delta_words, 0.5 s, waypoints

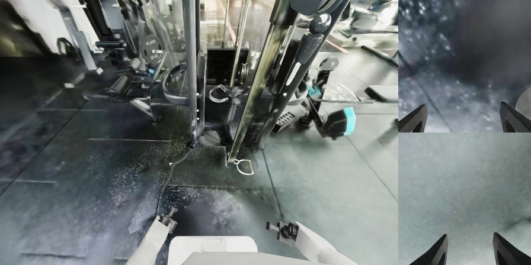R 493 1088 42, 0 100 0, 37 0 93, 45. L -228 1099 100, -6 100 7, 88 9 -47, 71. Base. Camera 1257, -1 78 63, 100 2 0

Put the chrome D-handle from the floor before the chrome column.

R right 0 open 1 L tipaway 0 open 1 B526501505
